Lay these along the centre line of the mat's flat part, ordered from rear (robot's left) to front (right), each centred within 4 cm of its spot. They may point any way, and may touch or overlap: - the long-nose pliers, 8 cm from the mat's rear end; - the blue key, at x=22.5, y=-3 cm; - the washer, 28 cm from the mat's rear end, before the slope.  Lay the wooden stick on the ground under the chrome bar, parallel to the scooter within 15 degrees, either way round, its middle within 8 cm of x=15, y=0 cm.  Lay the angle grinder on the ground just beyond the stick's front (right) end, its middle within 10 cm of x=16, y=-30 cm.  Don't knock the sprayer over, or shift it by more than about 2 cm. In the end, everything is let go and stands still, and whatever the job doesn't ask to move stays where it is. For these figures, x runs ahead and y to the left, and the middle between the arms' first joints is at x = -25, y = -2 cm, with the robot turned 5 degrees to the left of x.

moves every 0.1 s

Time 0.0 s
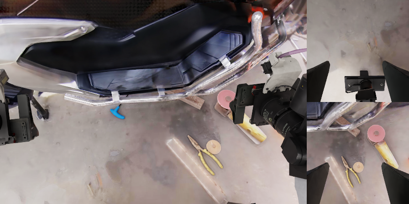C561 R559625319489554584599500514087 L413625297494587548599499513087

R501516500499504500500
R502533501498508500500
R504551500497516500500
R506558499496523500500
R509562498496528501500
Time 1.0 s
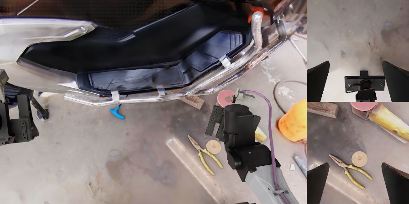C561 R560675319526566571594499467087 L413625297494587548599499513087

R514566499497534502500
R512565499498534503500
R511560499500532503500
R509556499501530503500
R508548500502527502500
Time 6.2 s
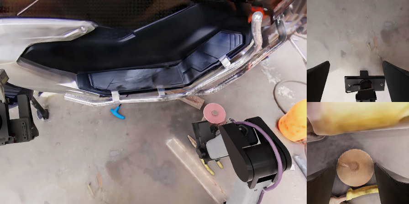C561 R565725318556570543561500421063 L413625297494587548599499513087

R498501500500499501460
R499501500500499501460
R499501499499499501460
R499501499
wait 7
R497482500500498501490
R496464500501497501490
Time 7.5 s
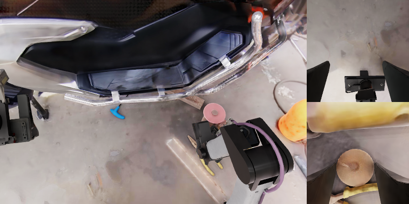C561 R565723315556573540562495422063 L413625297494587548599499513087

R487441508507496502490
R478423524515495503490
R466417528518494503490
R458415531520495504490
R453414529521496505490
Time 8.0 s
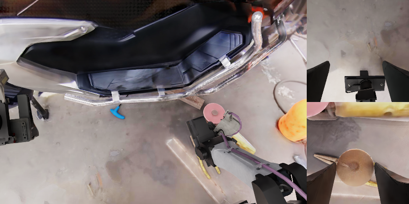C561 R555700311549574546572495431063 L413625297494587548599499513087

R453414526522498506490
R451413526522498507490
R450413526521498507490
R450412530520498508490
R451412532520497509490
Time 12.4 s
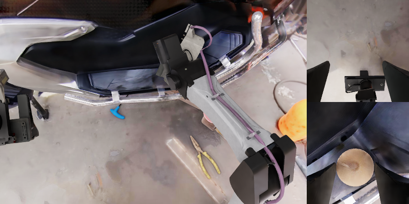C561 R516651360516565574591520463063 L413625297494587548599499513087

R499499500500500501514
R499499500500500501511
R499499500500500500509
R499499500
R500499501
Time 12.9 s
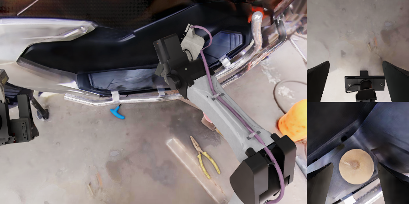C561 R516651360516565574591520463073 L413625297494587548599499513087

hold
R500493500
R500486500
R498481485498498500500
R495482470497495499500
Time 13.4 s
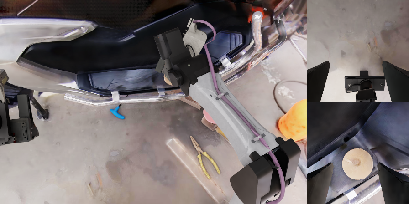C561 R517645358516565574591520463073 L413625297494587548599499513087

R495493448495490498500
R495500434494484497500
R501523426491481495500
R504541427488479493500
R508559435487478492506
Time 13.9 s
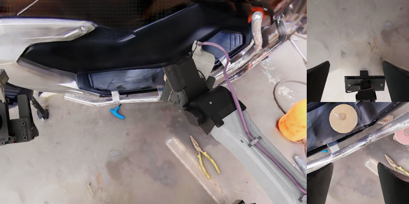C561 R519644332504567574596517479074 L413625297494587548599499513087

R511566442488477492506
R518574451488476491508
R521578458487475491500
R526582467487475491506
R529585471486474491500
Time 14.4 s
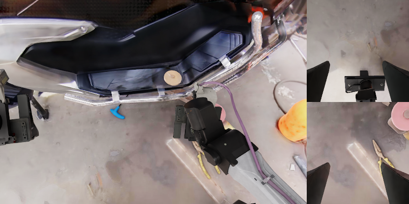C561 R529669318492573568600509502085 L413625297494587548599499513087

R530585474486473492500
R529585475486472492500
R526581477487472493500
R523580477486472494500
R519575477485473495500
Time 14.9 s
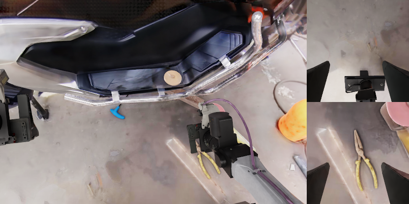C561 R543696316485579559597500524086 L413625297494587548599499513087

R514569477486475496500
R507559479489479498500
R503553478491484500500
R499538478492489501500
R497526476492492501500
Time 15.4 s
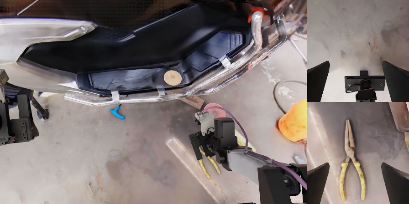C561 R547712315480583552592498540086 L413625297494587548599499513087

R495518479493494502500
R496516481493496502500
R496516481493497502500
R496516481493497502500
R497513484494498502500
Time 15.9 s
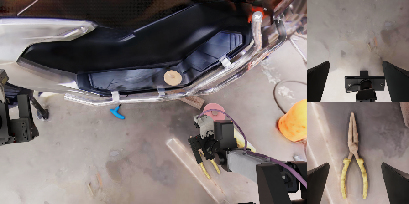C561 R547715312478585548590500543086 L413625297494587548599499513087

R498507490497498502500
R499503496
R499501498
hold
hold
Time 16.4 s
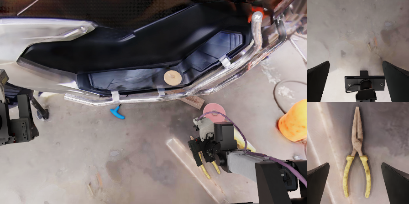C561 R546716310476586546590502544086 L413625297494587548599499513087

hold
R502507499502501501500
R503513498504501502500
R502521494
R501524492500499501500
R500519494
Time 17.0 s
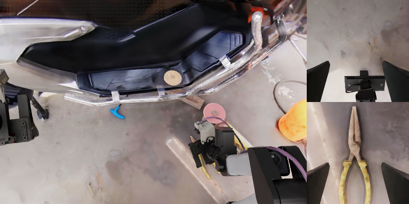C561 R547722310475582551590501544086 L413625297494587548599499513087

R500514495
R500507498
R500503499
hold
hold
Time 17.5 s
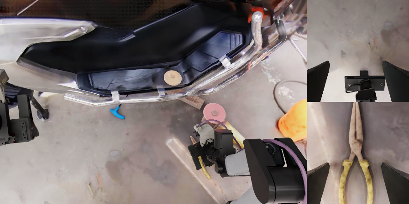C561 R547725309474583550590502544086 L413625297494587548599499513087

hold
R500500500500500500460
R500500500500500500460
R500500500500500500460
R500500500500500500460
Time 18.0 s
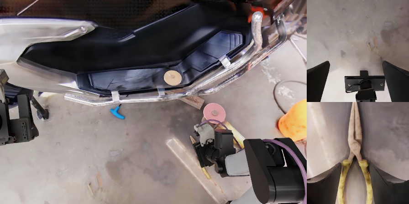C561 R547725309474583550590501544046 L413625297494587548599499513087

R500500500500500500460
R500500500500500500460
R500500500500500500460
R495484500500498500490
R490468500501496500490
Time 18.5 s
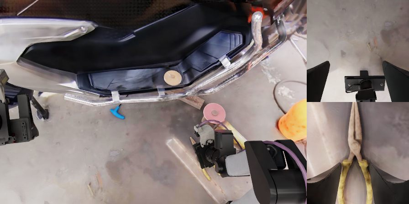C561 R547724306474585546590503544046 L413625297494587548599499513087

R477447509506490501490
R467433524513485501490
R460424530516482502490
R457421528517481503490
R458420521516480504490
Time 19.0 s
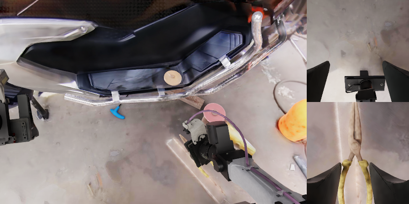C561 R534702306464583543578502562046 L413625297494587548599499513087

R459418515515480504490
R460416512514480504490
R460413511515480505490
R459413513515479505490
R458414514514479505490
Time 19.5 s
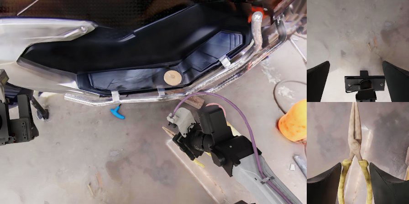C561 R520675307450577539559497580046 L413625297494587548599499513087

R454418520513479505490
R451425525512479505490
R449434531511479504490
R448439534510479504490
R446444539510479504490
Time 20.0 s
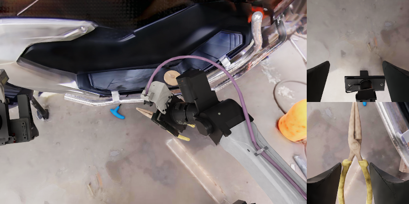C561 R500651319438572531537492593046 L413625297494587548599499513087

R445448541511479505490
R445452543511478505490
R445455543510478505490
R448461543511479506490
R450466541511480506490
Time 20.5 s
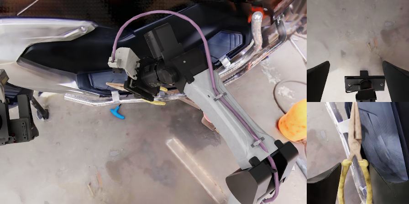C561 R479640338430569519514487598046 L413625297494587548599499513087

R457475534509482506490
R461481531509484506490
R472491523508488505490
R479497518507492505490
R488499506505495504490
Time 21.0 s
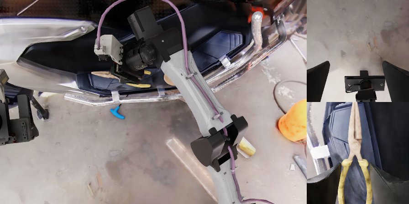C561 R468642351426566513501482598046 L413625297494587548599499513087

R492497501504496504490
R495497496503497503490
R498495492503498502490
R498494492502498501490
R499494492
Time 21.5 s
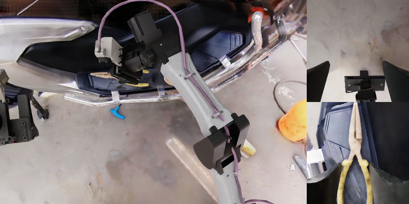C561 R467644352424564514500480598046 L413625297494587548599499513087

R499494493
R499494493
R499494493
R499494493
R499494493
R499494494
R499494494
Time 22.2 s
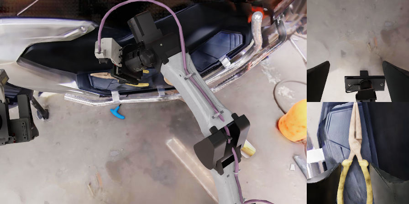C561 R467644352424564513499479598046 L413625297494587548599499513087

R499494495
R498494496
R498494498
R498494499
R498495499
R498494499
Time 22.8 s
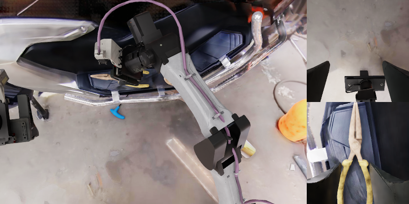C561 R467644351425565512498480598046 L413625297494587548599499513087

R499495500
R500495501
R501496502
R501496502
R501496502
R502496502
R502496502
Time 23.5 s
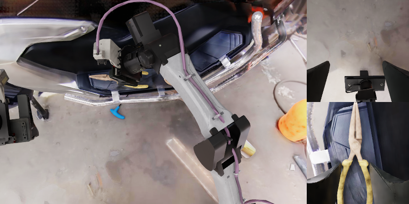C561 R466644350424564512498480598046 L413625297494587548599499513087

R501497502
R501499502
R500500502
hold
R500500502501500500515
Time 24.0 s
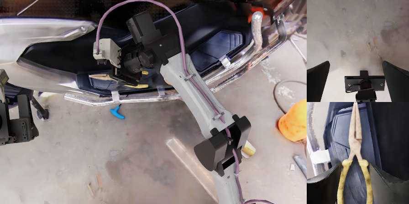C561 R466643350424564512498480598046 L413625297494587548599499513087

R500500501500500500515
R500500501500500500514
R500502501
R500504501
R500504501
R501504501
R498492502500500501500 L509513505502498500500
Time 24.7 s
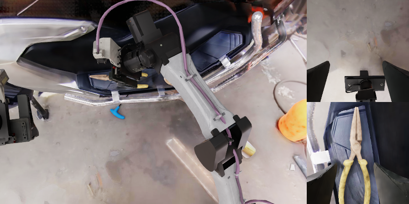C561 R466641350423563512498479598060 L413625297494587549599499513087

R496480502500499503500 L518526510504496499500
R506479495499501503500 L530541509508491499500
R517494488495503500500 L535545507512485499500
R539512477490508497500 L536549503513481498500
R555509470491512497500 L532552503513477498500
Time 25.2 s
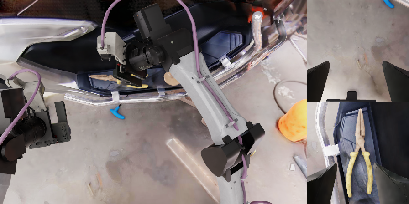C561 R473634344422562514501480598060 L427645305491579561598496519087

R564510464491515498500 L528557504513476499491
R565515464492516497500 L524558504513474500491
R564529466490517496500 L519559504513473502485
R563539468488517495500 L515558505514473503489
R562545469488517495508 L512560507514473505484
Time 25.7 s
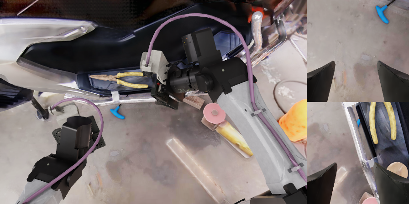C561 R500638330427565523520488597062 L441671309477566571592491539067

R560546469488516496508 L510564507512473506490
R557548469489515496510 L510563508512473507485
R555549469489515497506 L511559511513473508490
R553553469488513497508 L515553517514473509492
R552555470488512497505 L520547525516474509500
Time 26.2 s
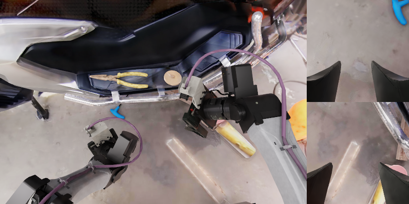C561 R525654318436571531542498591077 L450703313451558565580499560049

R550558471488511498508 L532528542521475507500
R548559470488509498506 L539517549522476507500
R548560474488508499506 L542505553523478506500
R547560476489507499500 L543499556524480504500
R549560483488507500500 L537495555524483502500
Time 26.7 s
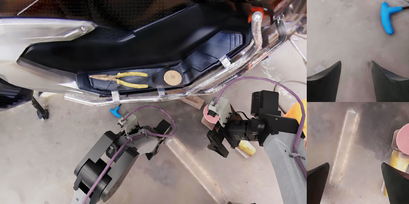C561 R548674310445577532558508581086 L465713329426542553561508579048

R551561490487506500500 L532496553524486500500
R553554503487505501500 L518499546521491499500
R553548512487505501500 L507502540518495498500
R552535526489505500500 L499499524511497500500
R550525534491505498500 L496497515506498502500
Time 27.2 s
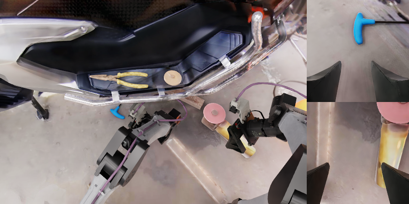C561 R570690317448581527567520571086 L471715342421535551553495585048

R541521533491504499500 L497497509505499502500
R533521529489505500500 L498498506504500503500
R520526520490504501500 L498498505503500503500
R512530514491504501500 L498498505503500503500
R505525503492503501500 L498498503503500502500
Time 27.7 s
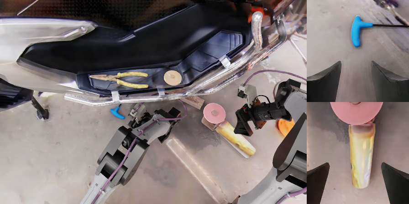C561 R580696330450583524571523567086 L470714344421533552552493585048

R502519499494502501500 L498498502
R501513497495501501500 L499499502
R501512497496501501500
R500513496495501501500
R499514495495501502500
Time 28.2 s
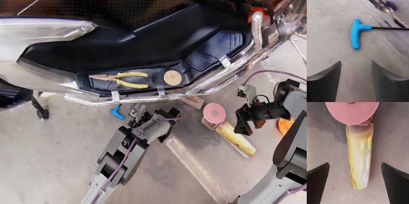C561 R581698331450583523571524566086 L470714344420531552553493585048

R499512496496501501500
R500507497
R500503498
R499502498
R499502498
R499502498
R499502498
R499502498
R499502498
R498502498
R498501498
R499501498
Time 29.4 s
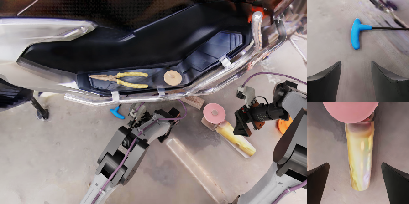C561 R581700330450584521572526565086 L470714344420531552553493585048

hold
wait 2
L493501504
L487502509
L474503512496499503500
L467499514495499504500
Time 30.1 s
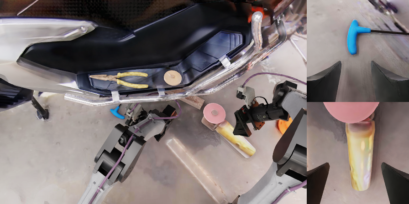C561 R581700330450584521572526565086 L466718349420531552550487585048

L466497516495500504500
L467494513494501505500
L477490509494503505500
L485494504493503504500
L492497500493503503500
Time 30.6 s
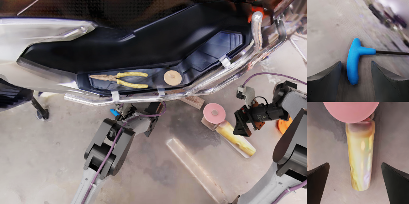C561 R581700330450584521572526565086 L455721354419529551550489586048

L496499499494502501500
L497499498495502500500
L498499497496501500500
L499499496497501500500
L500498496497501499500
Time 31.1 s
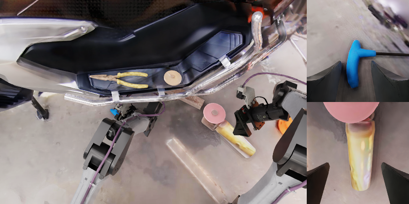C561 R581700330450584521572526565086 L454721355419529551551492586048

L499498496497501499500
L499498496497501499500
L500498496497501499500
L501498499
L502498500
L502498501
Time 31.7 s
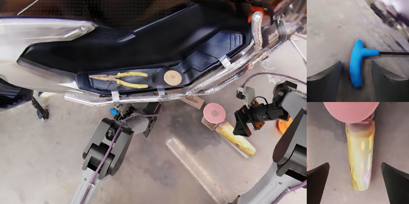C561 R581700330450584521572526565086 L453721354419530551551494586048

L502498501
L502498501
L502498501
L502498501
L501498501
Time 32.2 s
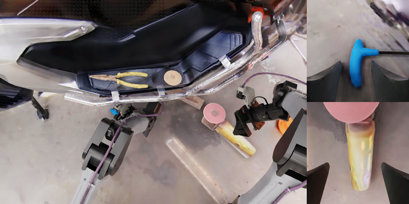C561 R581700330450584521572526565086 L454721354420531551551494586048

L501498501
L501498501
L501498500
L500498501
L500498501
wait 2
L500498501
L500498501
L500498501
L500498501501500500460
L500498501501500500460
L500498500501500501470
L500498500501500501481
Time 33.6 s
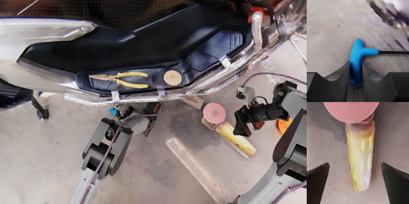C561 R581700330450584521572526565086 L454721354420532551551494586020

L499498500501500501481
L499498500501500501481
L504492485
L508486470500502501490
L515476455502510500490
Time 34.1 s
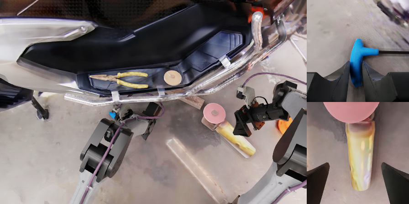C561 R581700330450584521572526565086 L454719347420532551553494585020

L523469448505518499490
L524460443501523502490
L520457442496525506490
L518455446494525508490
L519454450493524508490
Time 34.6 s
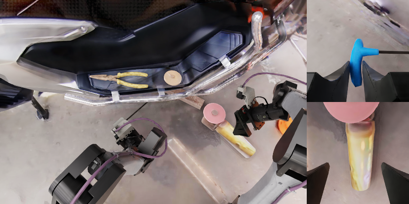C561 R581700330450584521572526565086 L464700325441529575575486565020

L521451456494523508490
L523448462496521506490
L523446466495519506490
L523445469495517506490
L524442477496515505490
